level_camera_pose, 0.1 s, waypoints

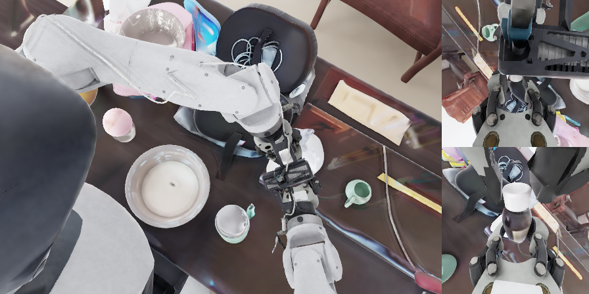R 180 814 217, -1 38 93, 89 -41 18, 48. L 148 747 227, 43 88 -20, -89 37 -27, 28. Camera 1007, 0 95 32, 100 0 0
R545704304499538593589459518048 L537687307543588480411537473028

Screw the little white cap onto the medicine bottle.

R545704304498538593590459518007 L537687307543588480424547545023
